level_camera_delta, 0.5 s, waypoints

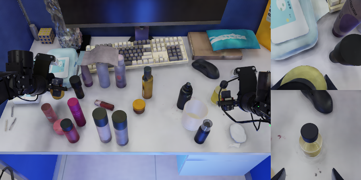R 313 595 422, -10 70 71, 99 1 13, 57. L -291 609 483, 16 78 61, 97 -1 -24, 45. Camera 710, -1 80 60, 100 1 0

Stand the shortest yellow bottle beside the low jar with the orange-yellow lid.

R500500500500499500501 L506482494502502500455
